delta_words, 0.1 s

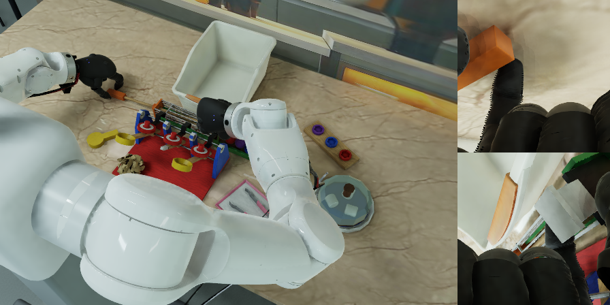R -24 888 732, 10 92 39, 83 14 -55, 29, tips -27 -123 195, -20 -164 189, -18 -125 116, -7 -127 104, 11 -118 94. L -339 953 904, 35 92 -19, 46 1 89, 29, tips -13 135 207, -9 166 191, -20 130 109, -8 128 98, 9 125 91. Camera 964, 0 81 59, 100 0 0

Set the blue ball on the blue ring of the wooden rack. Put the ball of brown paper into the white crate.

R left 1 up 13 near 1 tipnear 1 cw 1 tipleft 1 open 4t501499500i501501500 L up 17 near 5 ccw 1 open 3
